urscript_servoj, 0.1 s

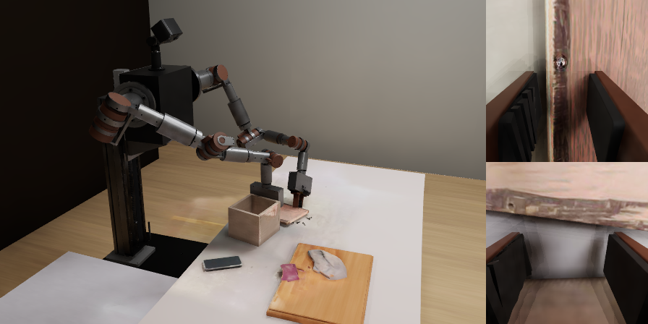R joints -32 111 40 -20 34 74 -25, 431 43 28, 3 2 -100, 96 -27 2, 46. L joints -113 -81 115 -77 -43 74 -13, 530 203 26, 4 -52 -85, -34 -81 48, 26. Camera 940 -1679 936, -32 88 -34, 94 34 0
servoj([-0.5576, 1.9415, 0.6905, -0.3490, 0.5853, 1.2853, -0.4428]) # right
rq_move(94) # right
servoj([-1.9645, -1.4203, 2.0070, -1.3510, -0.7543, 1.2939, -0.2187]) # left
rq_move(162) # left

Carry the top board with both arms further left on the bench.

servoj([-0.5605, 1.9437, 0.6930, -0.3398, 0.5829, 1.2721, -0.4500]) # right
rq_move(91) # right
rq_move(163) # left
